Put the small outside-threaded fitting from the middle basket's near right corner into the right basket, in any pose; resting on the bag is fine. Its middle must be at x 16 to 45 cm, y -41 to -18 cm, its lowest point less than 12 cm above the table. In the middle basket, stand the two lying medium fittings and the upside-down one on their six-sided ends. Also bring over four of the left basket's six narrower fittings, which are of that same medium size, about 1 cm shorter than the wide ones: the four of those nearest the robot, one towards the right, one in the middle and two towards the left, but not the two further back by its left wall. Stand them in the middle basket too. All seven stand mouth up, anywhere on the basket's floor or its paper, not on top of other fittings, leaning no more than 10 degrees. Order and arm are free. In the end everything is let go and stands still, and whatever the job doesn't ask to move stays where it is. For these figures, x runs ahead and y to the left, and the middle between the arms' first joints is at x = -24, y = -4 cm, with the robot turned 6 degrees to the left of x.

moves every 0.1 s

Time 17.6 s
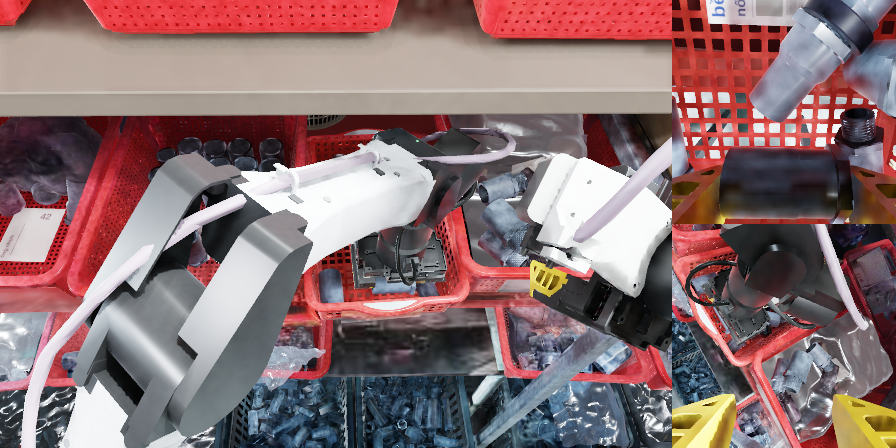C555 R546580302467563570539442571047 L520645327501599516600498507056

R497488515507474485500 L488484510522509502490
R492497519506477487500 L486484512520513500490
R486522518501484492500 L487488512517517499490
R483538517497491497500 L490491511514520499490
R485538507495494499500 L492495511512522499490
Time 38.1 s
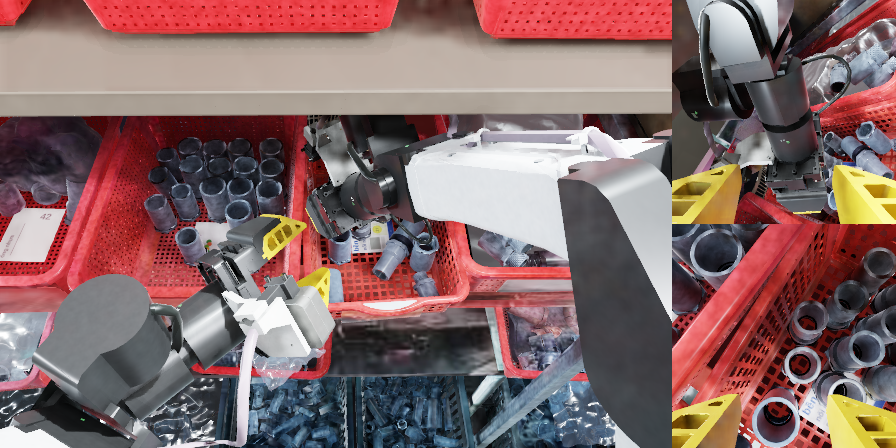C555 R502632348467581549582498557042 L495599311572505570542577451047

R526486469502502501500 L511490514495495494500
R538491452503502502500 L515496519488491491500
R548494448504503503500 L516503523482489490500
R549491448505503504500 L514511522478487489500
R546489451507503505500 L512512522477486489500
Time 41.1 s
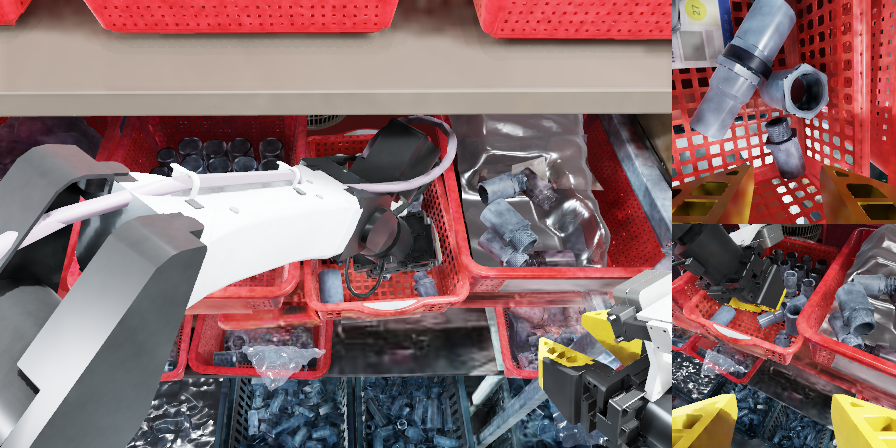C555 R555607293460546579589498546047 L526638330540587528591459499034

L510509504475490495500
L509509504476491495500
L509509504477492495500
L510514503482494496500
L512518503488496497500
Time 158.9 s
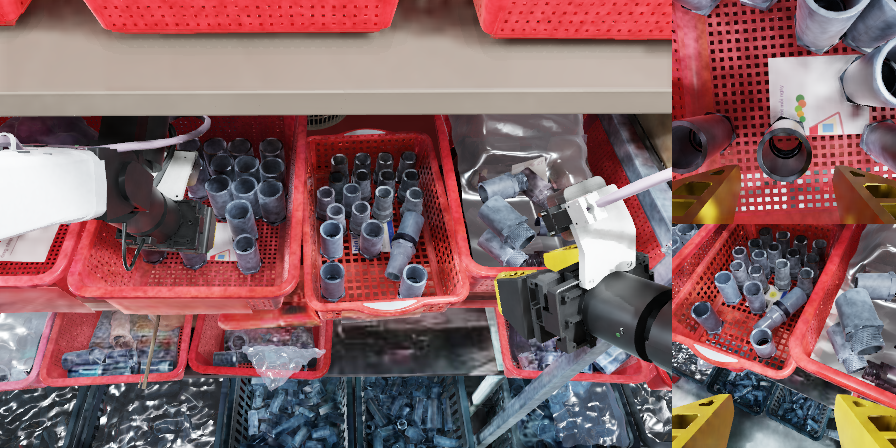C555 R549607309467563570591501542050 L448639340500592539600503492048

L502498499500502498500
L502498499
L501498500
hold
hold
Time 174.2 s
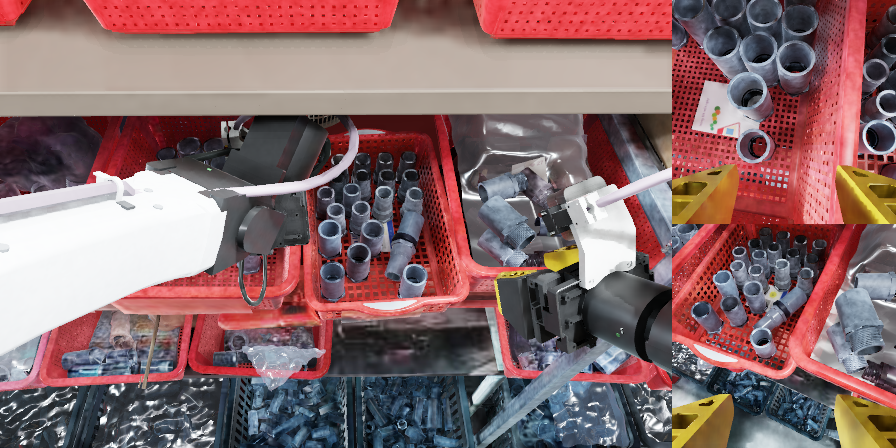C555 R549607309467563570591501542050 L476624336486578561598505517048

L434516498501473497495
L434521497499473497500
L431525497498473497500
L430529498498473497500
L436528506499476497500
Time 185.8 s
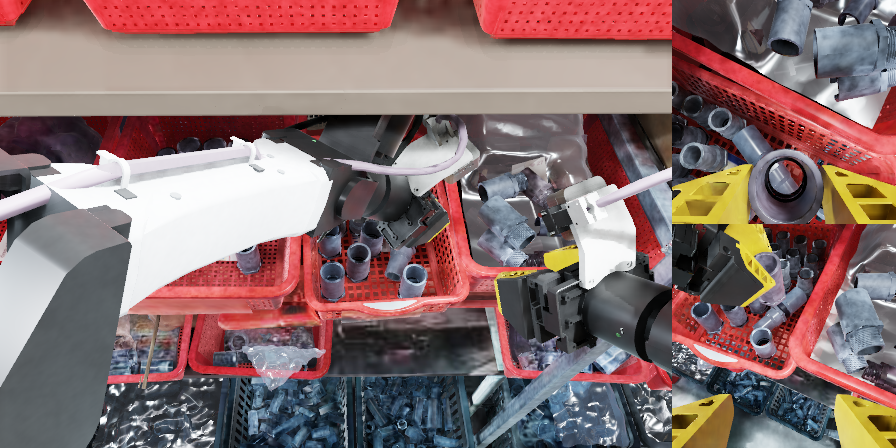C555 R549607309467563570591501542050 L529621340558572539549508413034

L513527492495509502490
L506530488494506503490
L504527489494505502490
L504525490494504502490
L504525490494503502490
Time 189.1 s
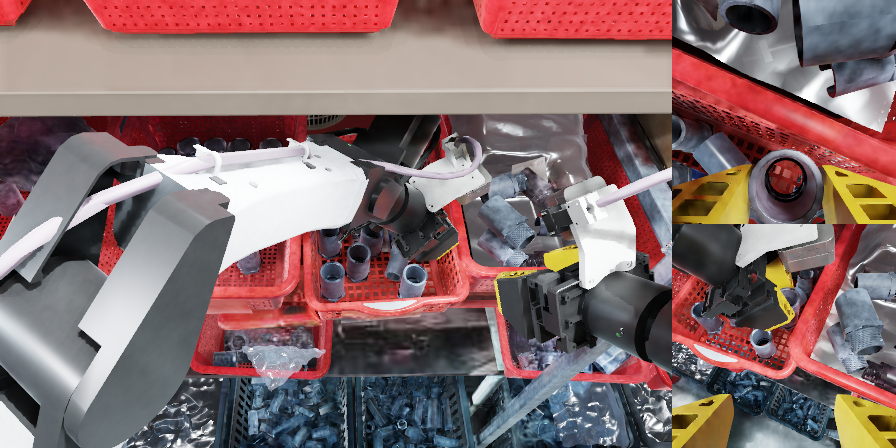C555 R549607309467563570591501542050 L534634340557578528542502409034

L499517494
L499513495
L499510495
L499509495
L499508495
L499508495
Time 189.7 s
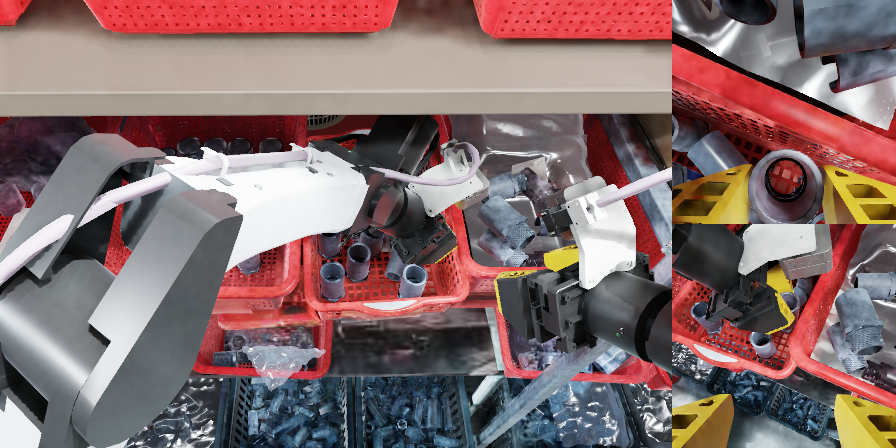C555 R549607309467563570591501542050 L534636340556578528542502409034

L499508495
L499507495
L499504497
L499502499
hold
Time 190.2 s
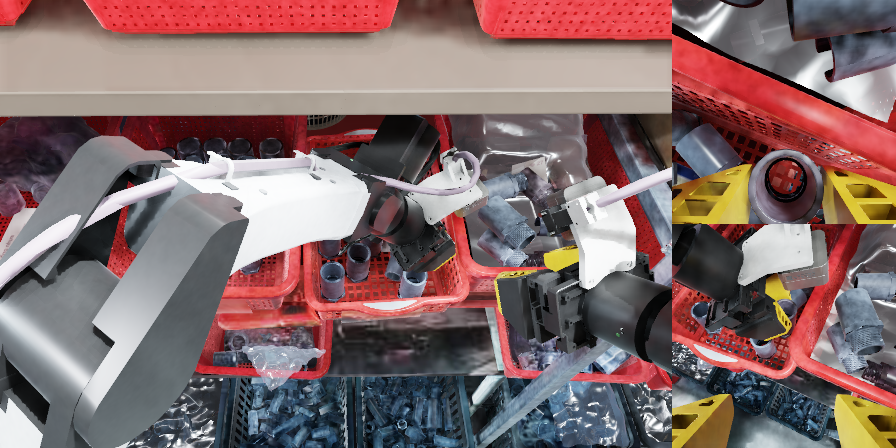C555 R549607309467563570591501542050 L534638339555579527542502409034

hold
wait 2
L500502500
L500504500
L500508500499500501490
L500512500
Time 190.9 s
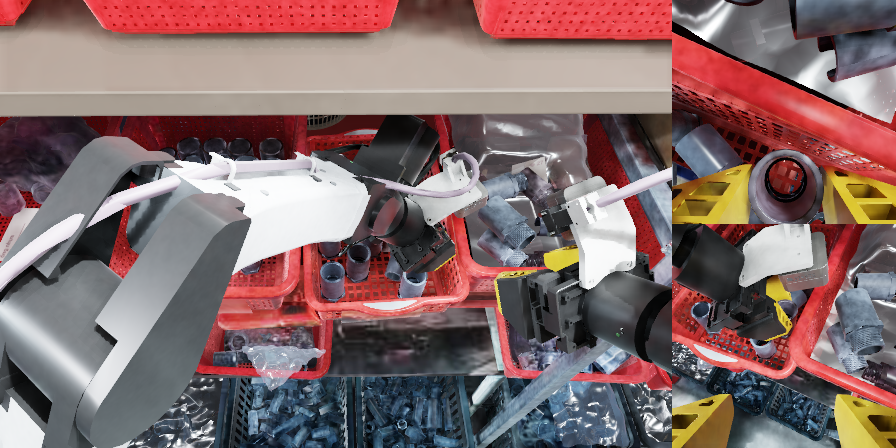C555 R549607309467563570591501542050 L534639339555579527542502409034

L500514500
L501513501499501501490
L501512500
L501512501
L501509501
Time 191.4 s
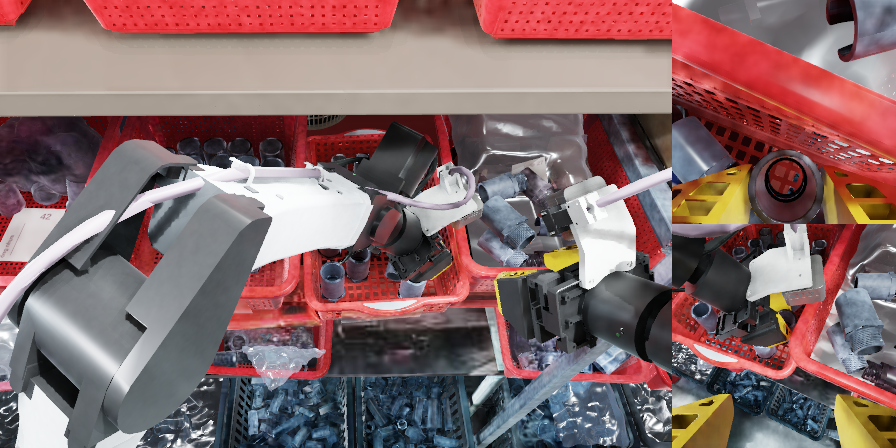C555 R549607309467563570591501542050 L534645339554580526542501409034

L501507501499501501490
L500505500
L501503500
L501501501
hold
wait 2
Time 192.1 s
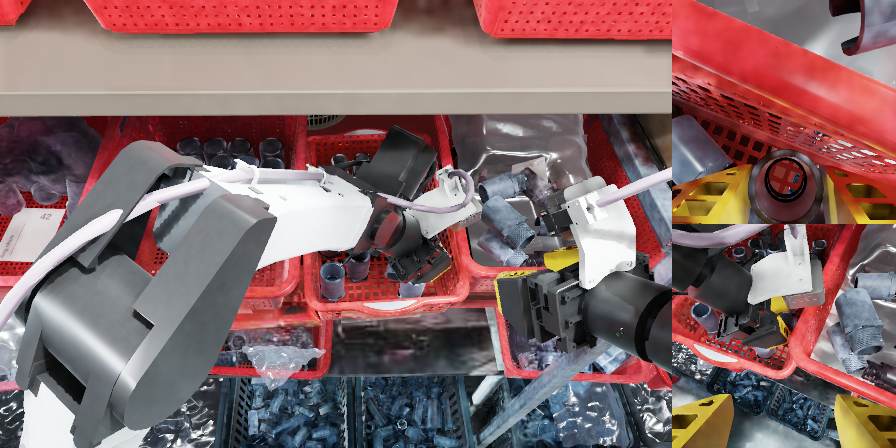C555 R549607309467563570591501542050 L534646339554580526542501409034

hold
L501501501500501500514
L501500501501500500508
L500500500501500500507
L500498501
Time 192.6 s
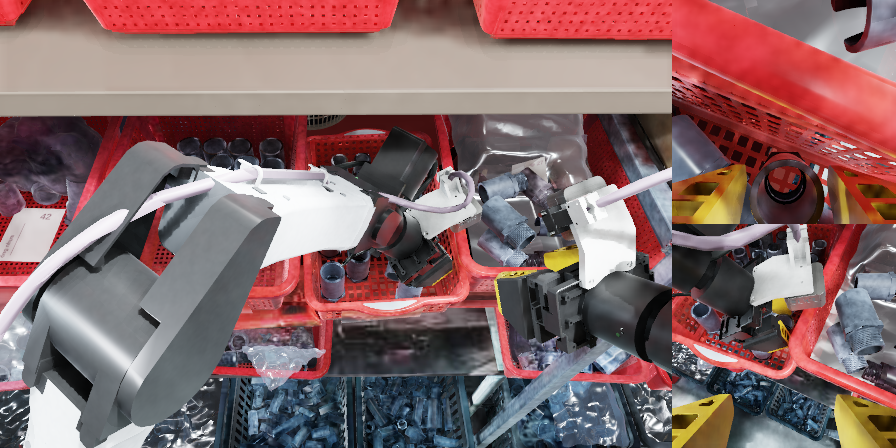C555 R549607309467563570591501542050 L534647339553581525542500409042

L500497501
L500497501
L500497501
L500497501
L500497501
L500498500
L500498500
hold
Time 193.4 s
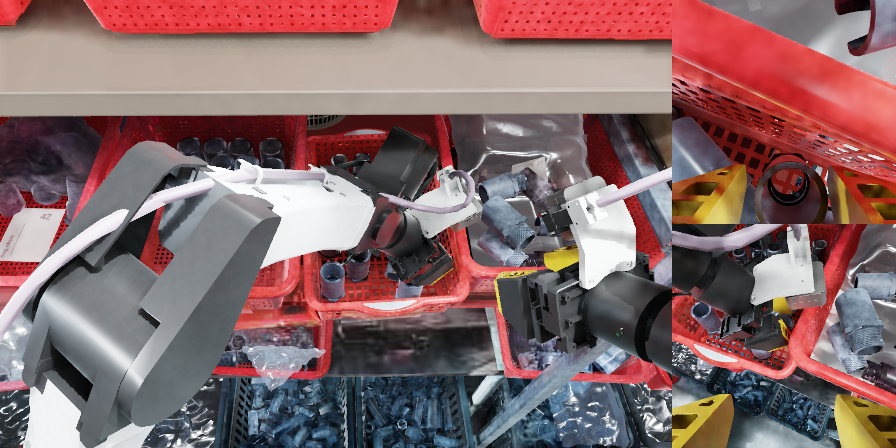C555 R549607309467563570591501542050 L534647339553581526542501409042

L500499498
L500499499
L500498499
L500498499
L500498499
L505482506502500497500
L509466512505500496500
L510459512505501496500
L511453512506501495500
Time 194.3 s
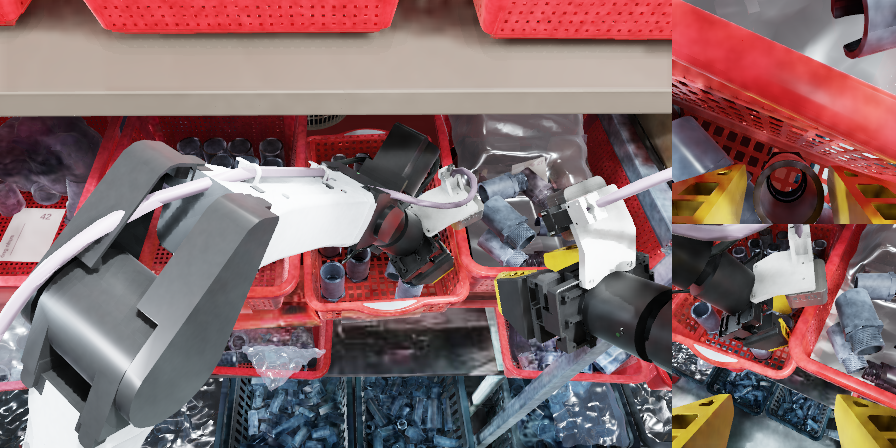C555 R549607309467563570591501542050 L534645339553581525542501409042

L508450511506500495500
L505452509505500495500
L490462502503496496500
L475472497502493496500
L455474494501487494500
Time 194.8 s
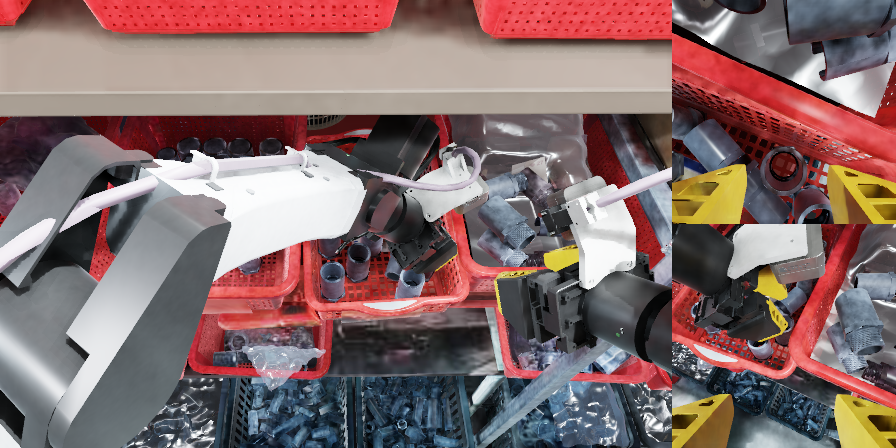C555 R549607309467563570591501542050 L531634337555578529543502410042

L441474498501482493500
L431473502501477492500
L430471504502475491500
L431475502501474492516
L431481502499474493516
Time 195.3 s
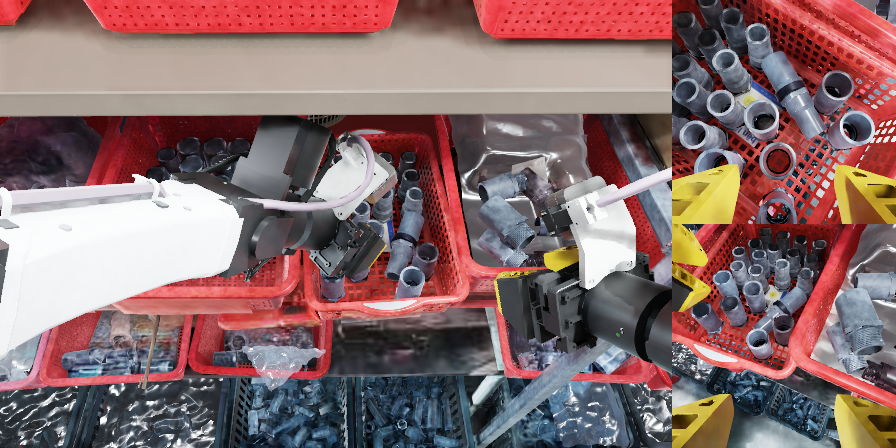C555 R549607309467563570591501542050 L505626334552573545566500425053

L433487502497473495508
L435490503496473496500
L441495504495473497491
L445500503493474499491
L454501509492475501495
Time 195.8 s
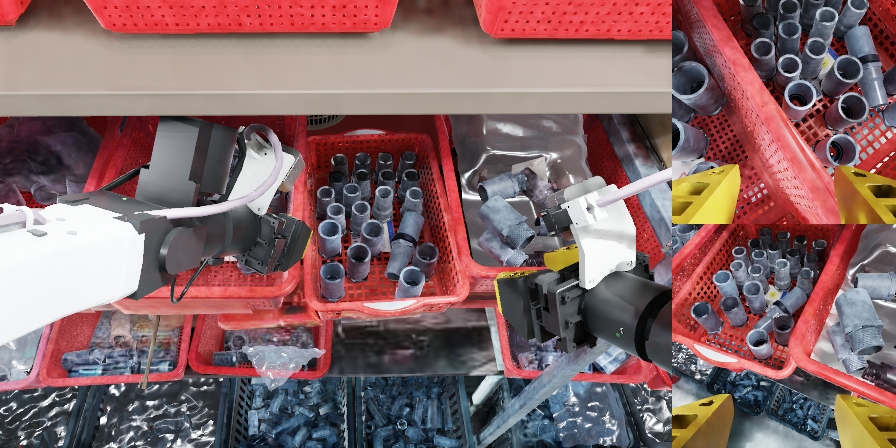C555 R549607309467563570591501542050 L482624333537575555586494450049

L461499517493475502500
L468501520492476504500
L473503523491476505500
L475516521488476507500
L475524520486476508500
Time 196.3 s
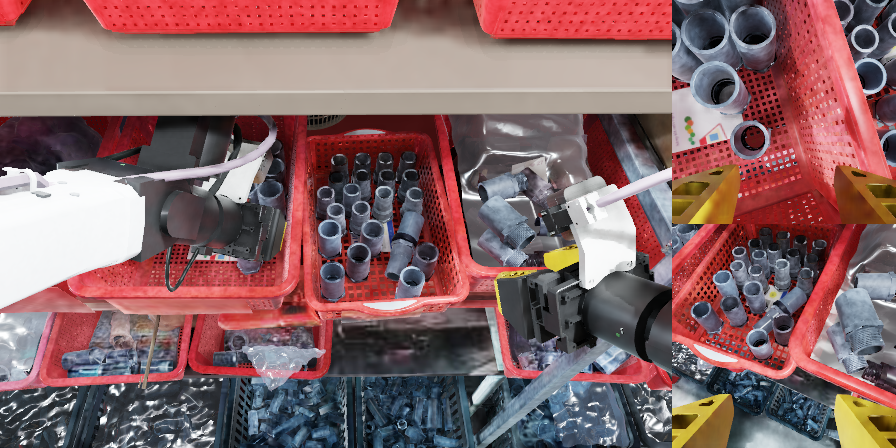C555 R549607309467563570591501542050 L473629335517586547596495474049

L481525522489480507500
L486523523494485505500
L488521511496490504500
L488520498495493503500
L491513498497495502500
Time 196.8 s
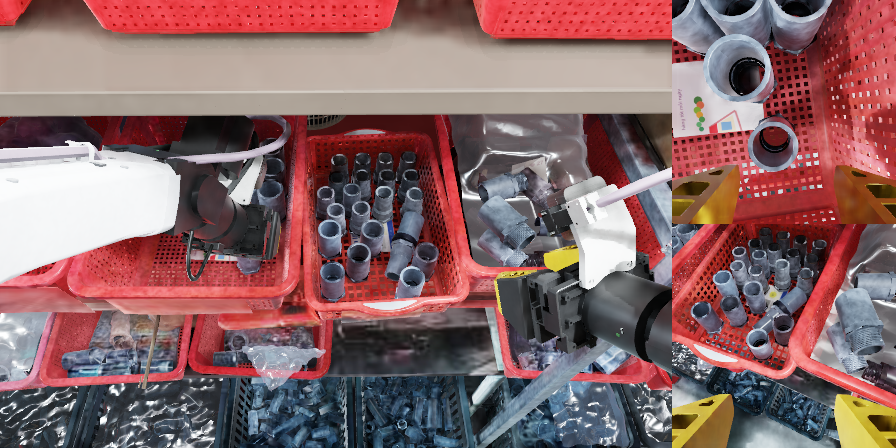C555 R549607309467563570591501542050 L470637337507591540599499486049

L492511498497495502500
L492509500497496501500
L493509500498496501500
L494509500498497501500
L493509500498497501500
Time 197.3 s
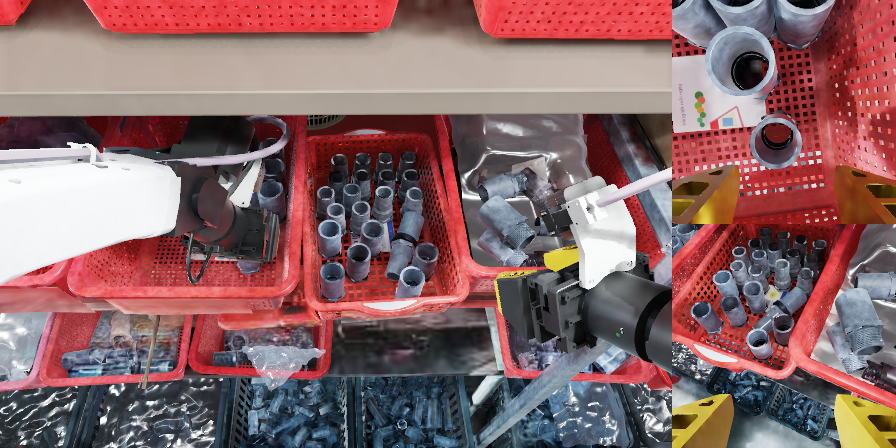C555 R549607309467563570591501542050 L469638336506592539599499487049

L494508500498497501500
L495504501
L496501501
L498499502
hold
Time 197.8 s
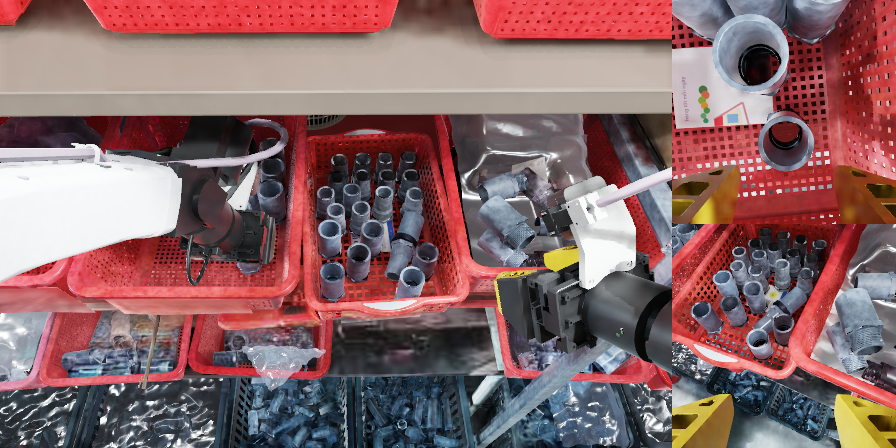C555 R549607309467563570591501542050 L468640336504592538599500490049

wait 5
L500498502
L501498502
L501498502
L501500503
L501502504
L500506505501500501500
L500508507
L501509509
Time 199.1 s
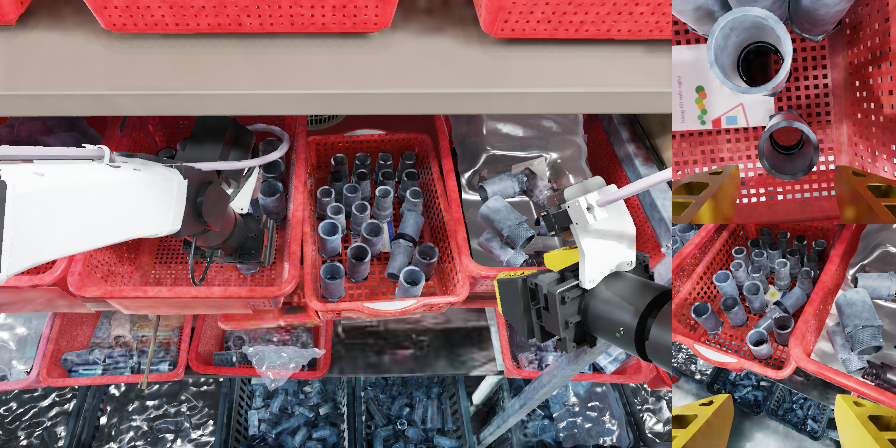C555 R549607309467563570591501542050 L468643337503593537600501490049

L501510509
L501509509503500500500
L501509509503500500500
L500508507
L500508504
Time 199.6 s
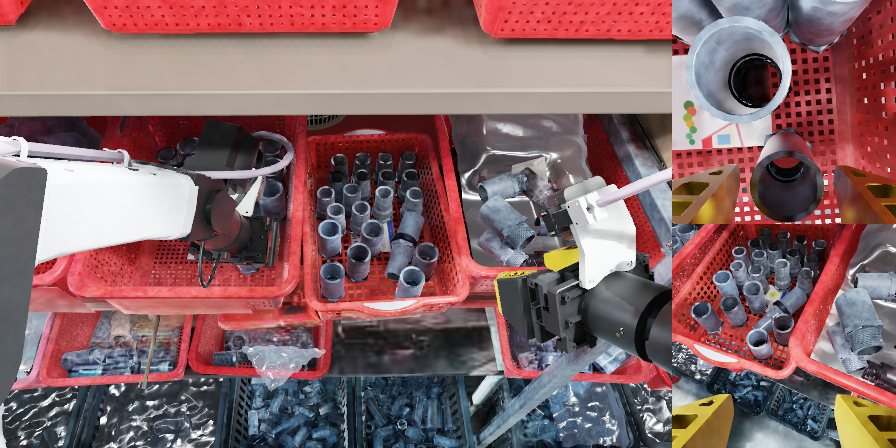C555 R549607309467563570591501542050 L468647339503592539600501490049

L500504503
L500501503
L500499503
L500499503
L500499503
L500499503
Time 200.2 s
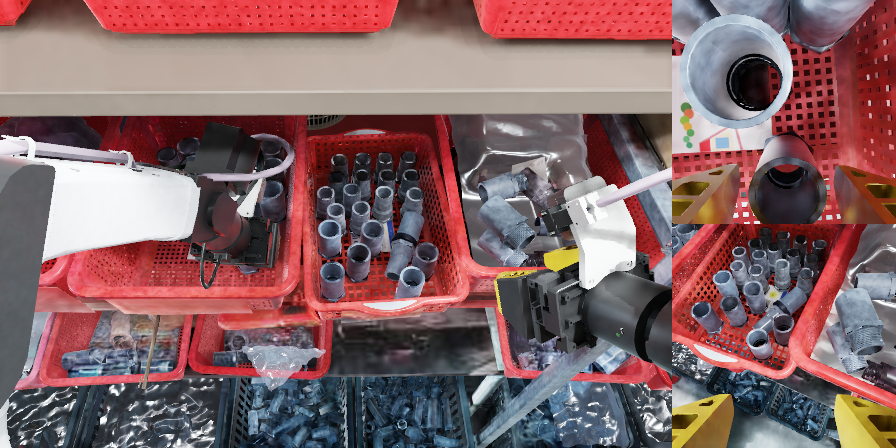C555 R549607309467563570591501542050 L468648340503592539600501490049

hold
hold
hold
hold
hold
L500500500500501500460
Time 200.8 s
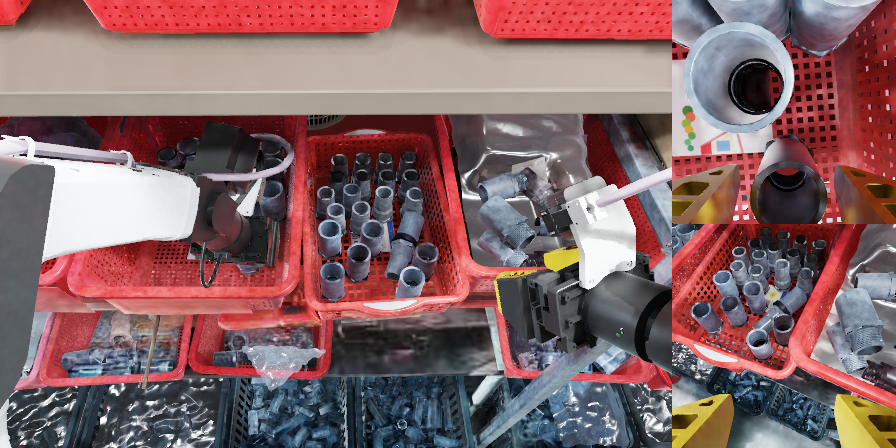C555 R549607309467563570591501542050 L468648340503592540600501490041

L500500500500501500460
L500500499500501500467
L501500499500500500467
L501500499500500500467
hold
L502481508503500498490
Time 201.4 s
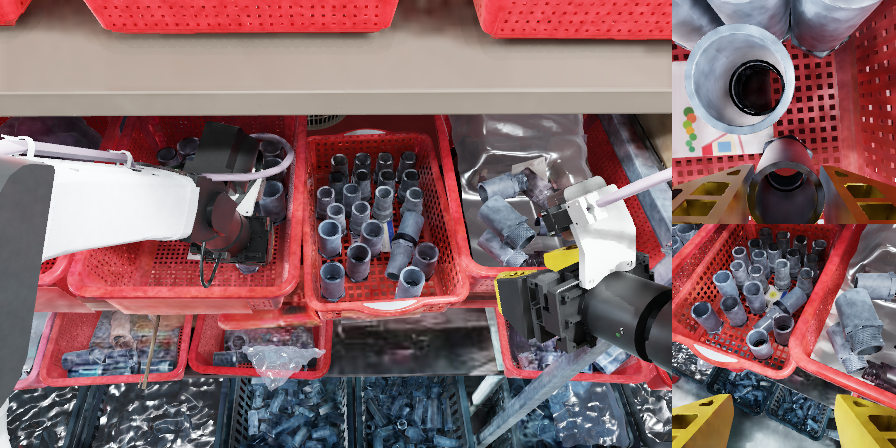C555 R549607309467563570591501542050 L468648340503592540599501490033

L505461517506500497490
L503465508505500499490
L502474496504500501490
L503472481506499507490
L504469471508498513490
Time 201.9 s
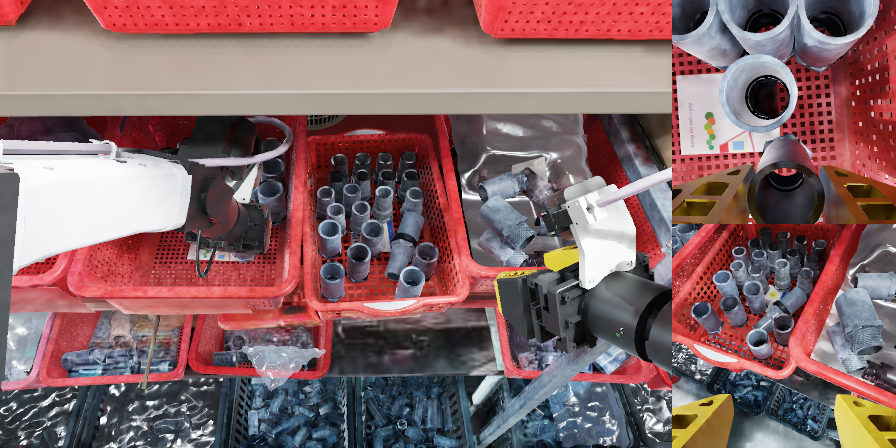C555 R549607309467563570591501542050 L468640340499590543599505490033

L507460464512497517490
L506454464516496518490
L504450462519493518490
L503449461521492518490
L513443473522492511490
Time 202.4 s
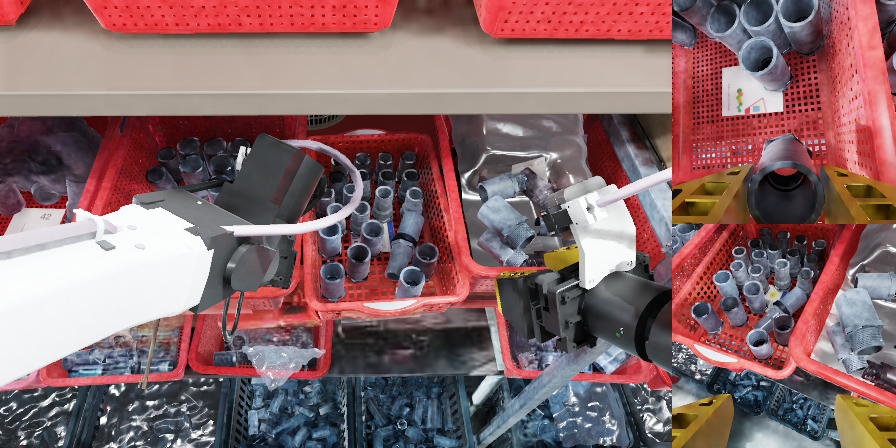C555 R549607309467563570591501542050 L475624326482578560596528492033

L522438487523492505490
L530449496518494500490
L539458500514496496490
L544474499508498492490
L548491498503500490490
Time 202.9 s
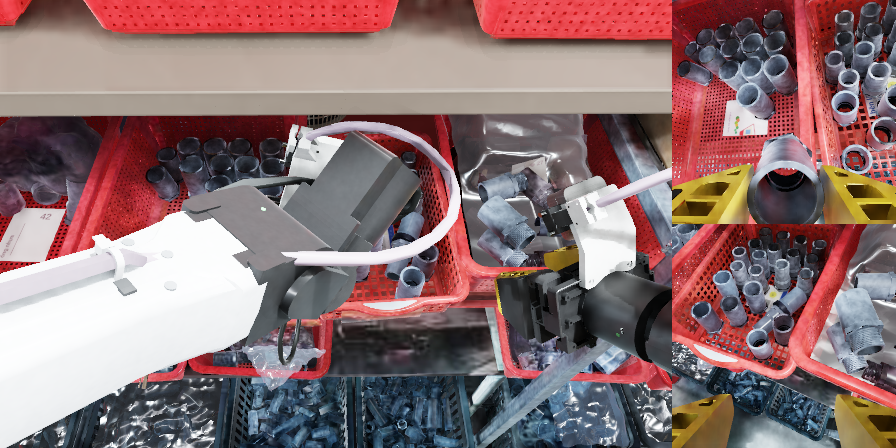C555 R549607309467563570591501542050 L490610324482567572596529498033

L549513498495500488490
L550525498489499486490
L546530502485497483490
L542530504483496481490
L538525507482494480490
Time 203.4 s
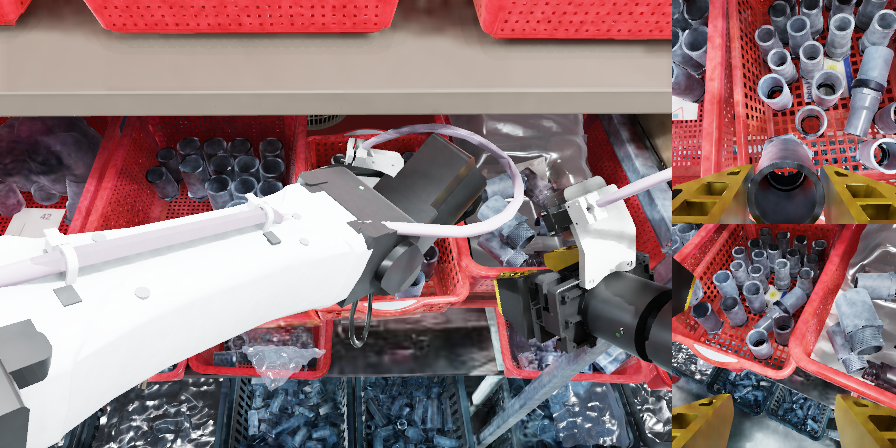C555 R549607309467563570591501542050 L507621326491580560599514496033

L536521509482493479490
L527515510485492481490
L520510507487493485490
L509512497490495491490
L500515490492497496490
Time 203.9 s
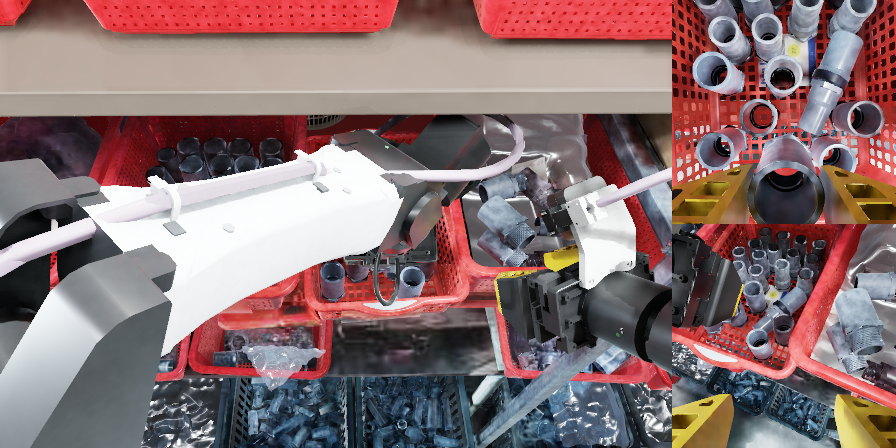C555 R549607309467563570591501542050 L515627329501589545600498502033

L497513489494498499490
L495511491495498500490
L495509493496498501490
L495509493496499501490
L495509494497499501490
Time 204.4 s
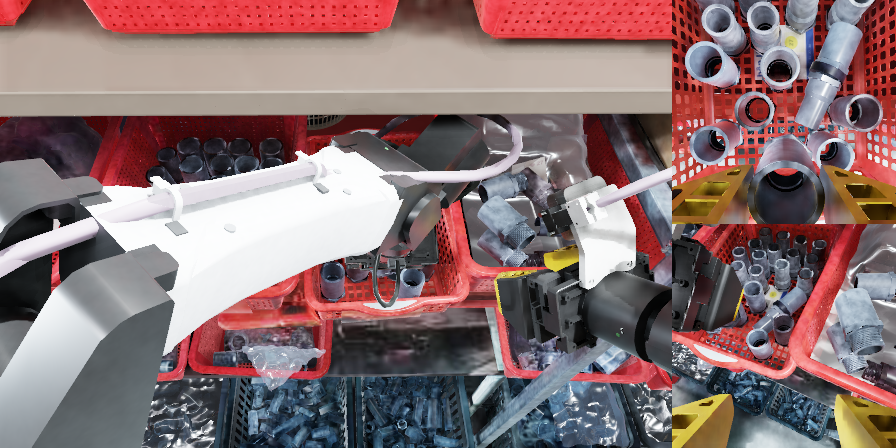C555 R549607309467563570591501542050 L515628328502590543600496503033

L495509494497499501490
L495507495497499501490
L497504497
L499502498
L499502498
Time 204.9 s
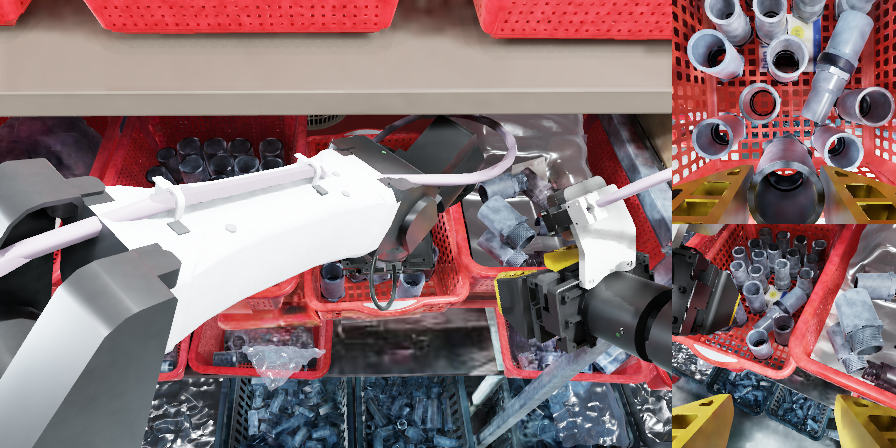C555 R549607309467563570591501542050 L514630327501591541600497504033

L500501499
L500501499
hold
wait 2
L504493505501500499490
L508487511502500498490
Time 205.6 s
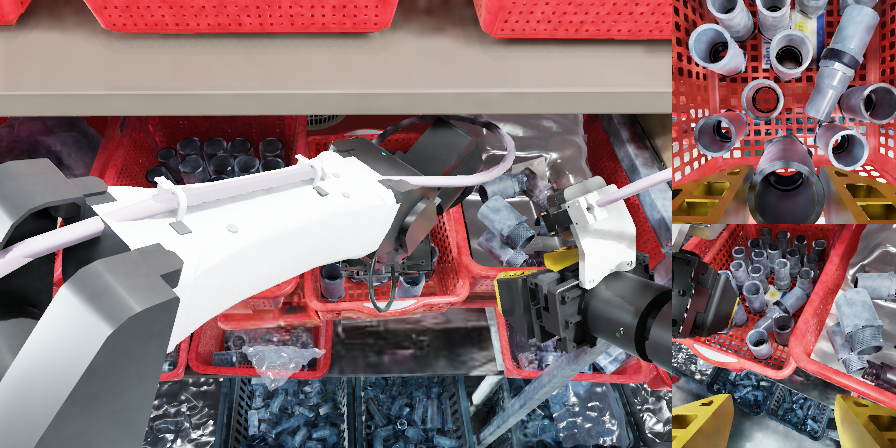C555 R549607309467563570591501542050 L514630326500592540600498504033

L508489512501500499490
L507490514501499499490
L503496511500499500490
L501501510499499500490
L498511504498500501490
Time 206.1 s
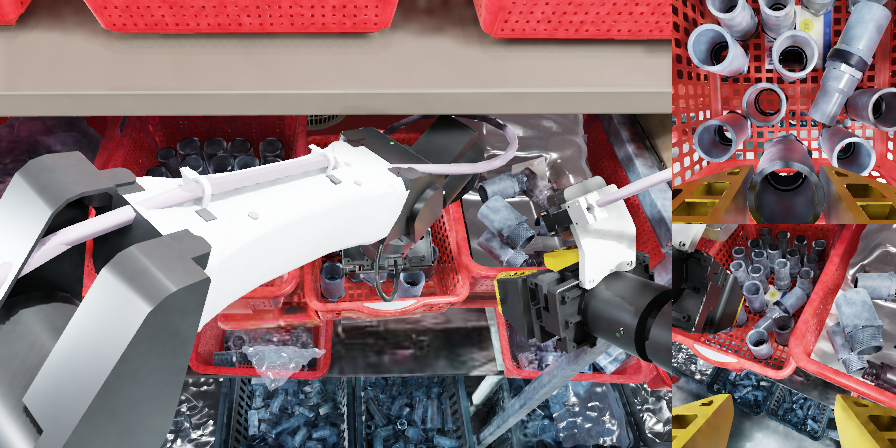C555 R549607309467563570591501542050 L513632328497593536600501505033

L495519499498500502490
L497519499
L497520498
L499517500
L500515501
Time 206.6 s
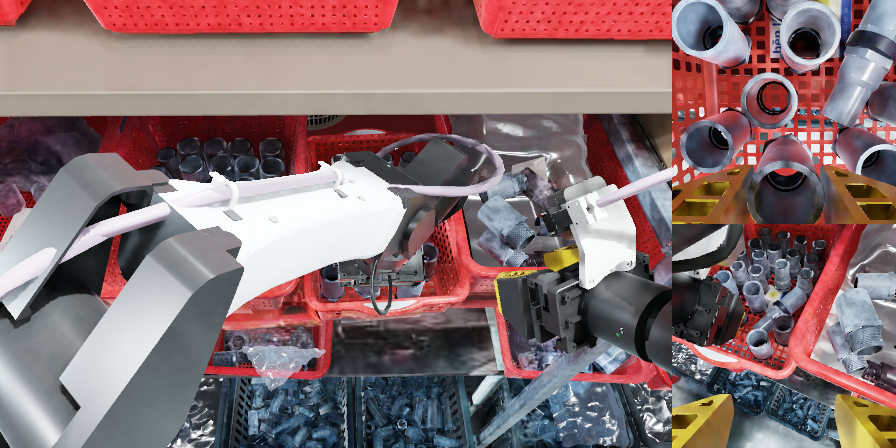C555 R549607309467563570591501542050 L512640327496594535600503505033

L501514502
L500515502
L500514501
L500513501
L500510501
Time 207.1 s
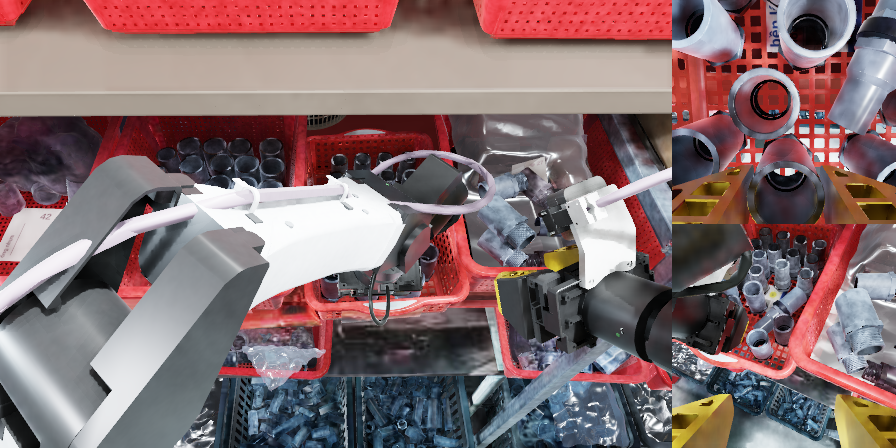C555 R549607309467563570591501542050 L512646327496594535600503505033

L500508501
L501505502
L501503502
L501501502
L501500502
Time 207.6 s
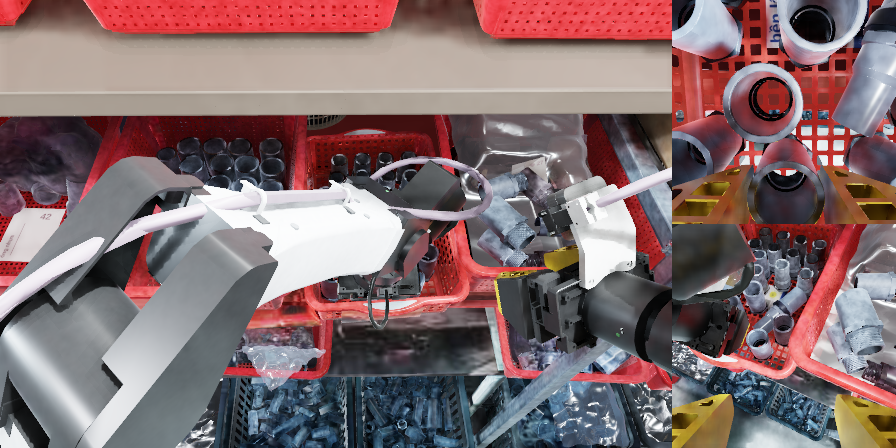C555 R549607309467563570591501542050 L512647327495594534600503505033

L501500502
L501500502
hold
L500500501500500500514
L500500501500500500509
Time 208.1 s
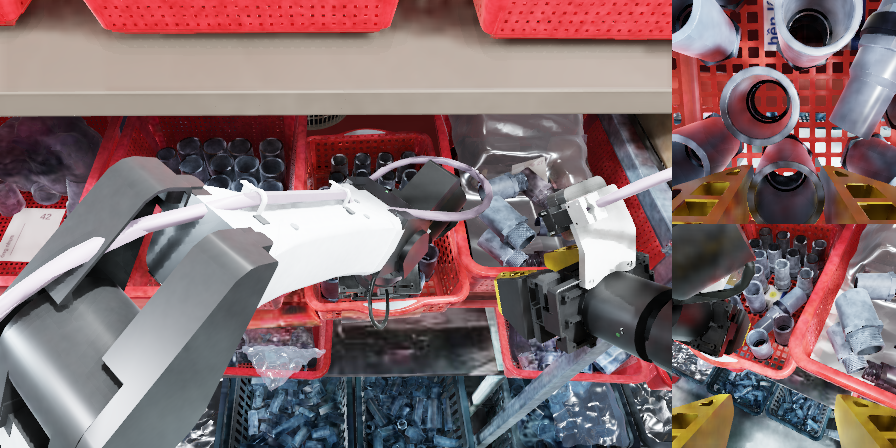C555 R549607309467563570591501542050 L512647327496594535600503505038

L500500501500500500507
hold
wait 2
L505486507503500498500
L511473513505500495500
L511467514505500495500
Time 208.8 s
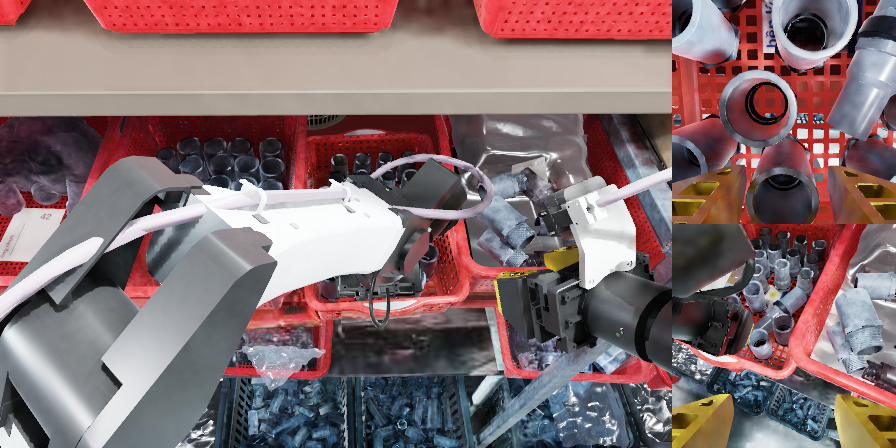C555 R549607309467563570591501542050 L513646328496593535600502505042

L510463512504500496500
L507455507504501496500
L506445505506501496500
L496444493510505496500
L487445484515508496500
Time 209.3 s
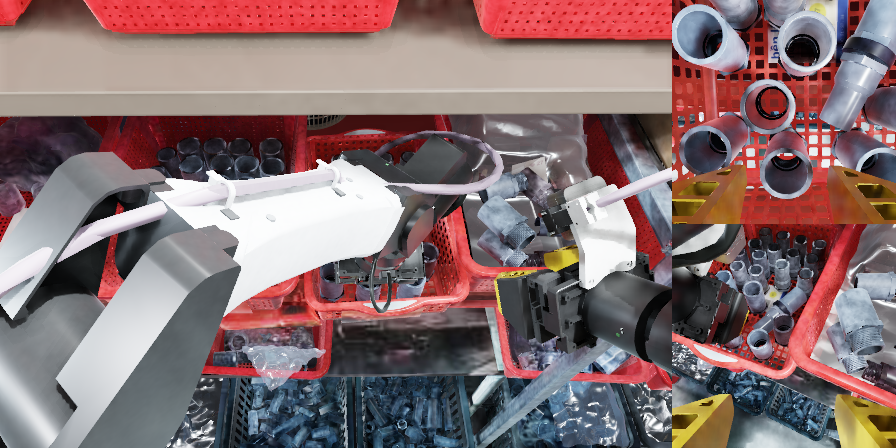C555 R549607309467563570591501542050 L511637327498593538600501504042

L479448475518512498505
L476453473520513500505
L478452473521515500500
L479449473521516500500
L478446474521517500500
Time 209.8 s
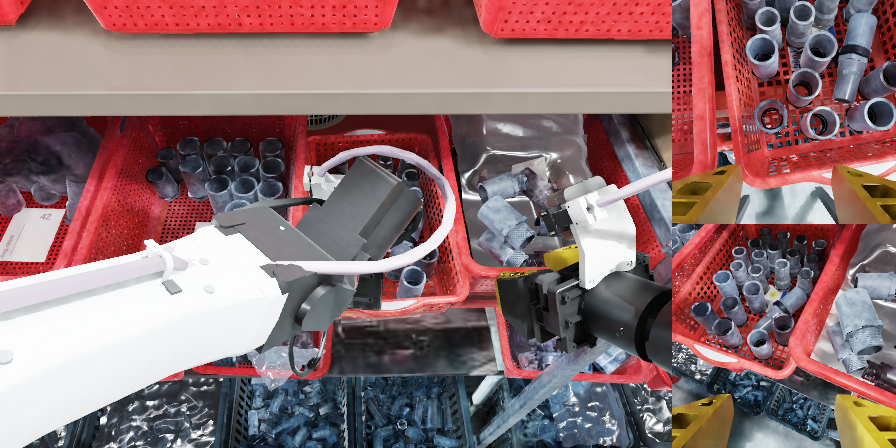C555 R549607309467563570591501542050 L500621317509581559599498488046

L478445475520518500500
L482454478517516501500
L486462483514513501500
L493480489508509502500
L499493493504506502500
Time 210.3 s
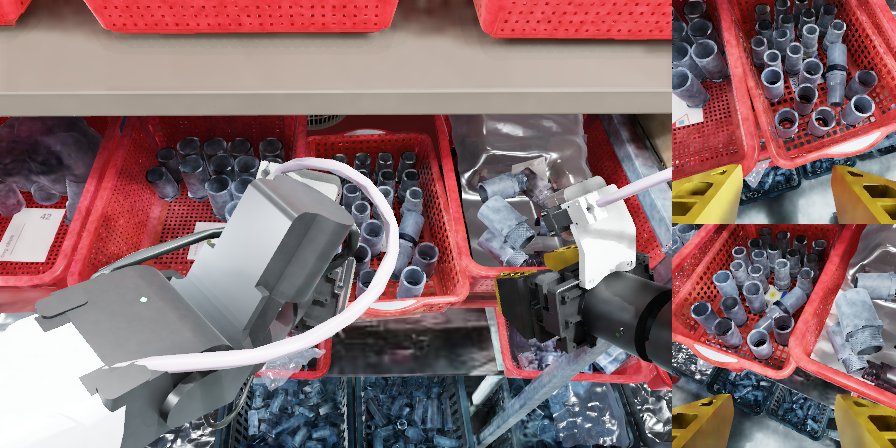C555 R549607309467563570591501542050 L494608311518569570596502473046

L501497496502504501500
L502496497501503500500
L502495497
L502495497
L502494497
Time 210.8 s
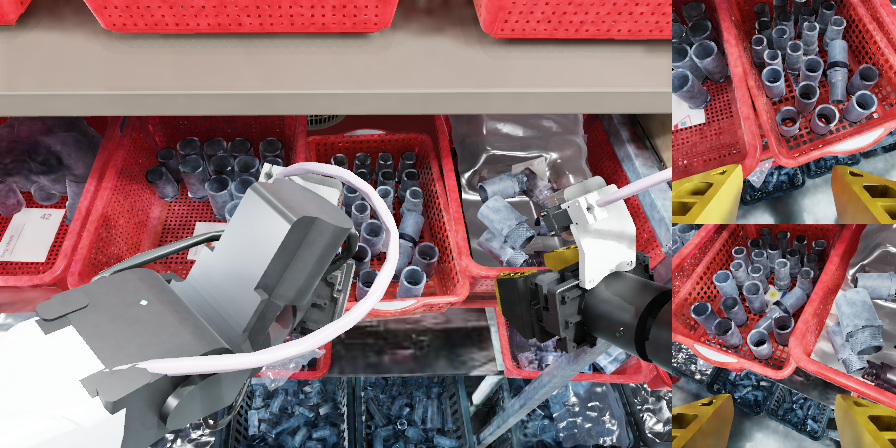C555 R549607309467563570591501542050 L494608311518569570596503471046

L502495497
L502495498
L502495498
L501496498
L500498499
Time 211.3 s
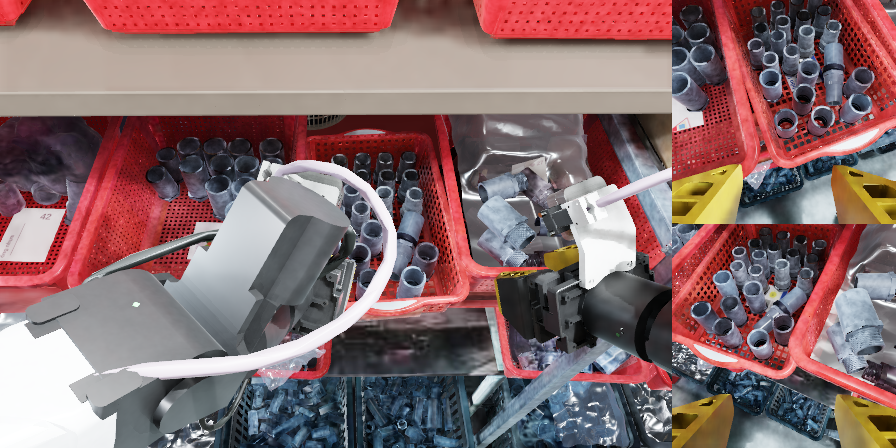C555 R549607309467563570591501542050 L494607310520569570596502470046

hold
hold
hold
hold
hold
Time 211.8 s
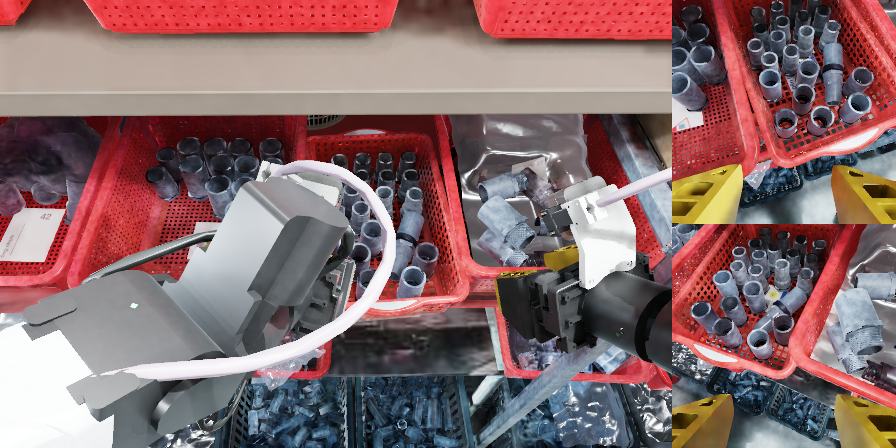C555 R549607309467563570591501542050 L494607310520569570595502470046

hold
hold
hold
hold
hold
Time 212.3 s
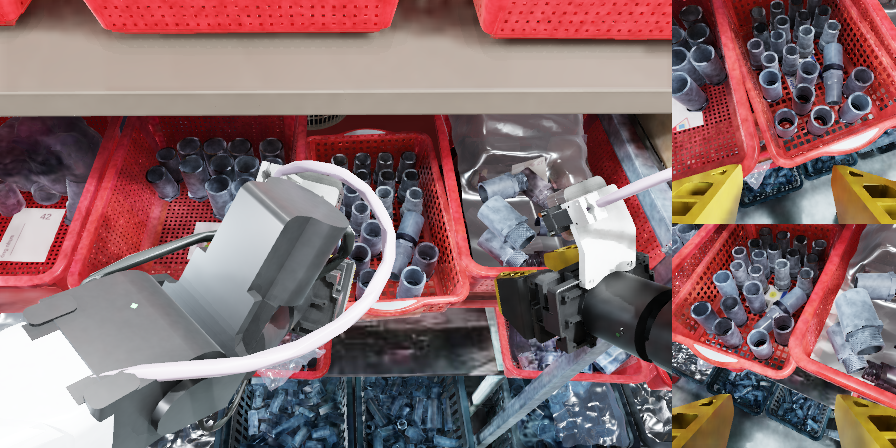C555 R549607309467563570591501542050 L494607310520569570595502470046

hold
hold
hold
hold
